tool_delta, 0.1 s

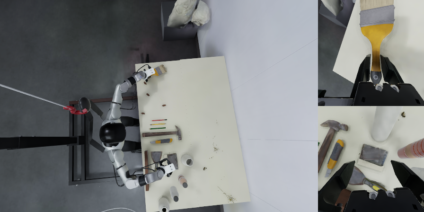R 83 1242 -198, 51 83 23, 41 0 -91, 82. L -65 1321 513, 37 85 37, 43 19 -88, 21. Camera 1360, 1 98 19, 100 -1 0

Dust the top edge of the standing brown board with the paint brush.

R500500500500500500501 L503496493501500501479
